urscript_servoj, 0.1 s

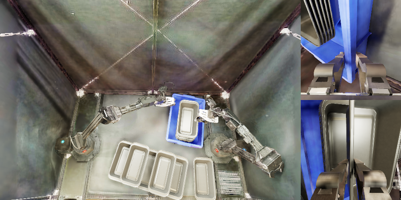R joints -59 -42 47 23 65 34, 141 -285 193, 10 48 -87, 12 86 49, 8. L joints 28 44 -29 -10 33 -51, 305 -147 77, 24 -63 -74, 16 77 -61, 16. Camera -237 15 1239, 44 0 -90, 2 -100 1
servoj([-1.0222, -0.7247, 0.8126, 0.4096, 1.1374, 0.5954]) # right
rq_move(219) # right
servoj([0.4922, 0.7668, -0.5109, -0.1774, 0.5691, -0.8891]) # left
rq_move(185) # left

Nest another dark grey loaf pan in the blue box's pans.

servoj([-1.1488, -0.6537, 0.9630, 0.5046, 1.0137, 0.3880]) # right
rq_move(255) # right
servoj([0.4947, 0.7713, -0.5212, -0.1721, 0.5783, -0.8923]) # left
rq_move(255) # left
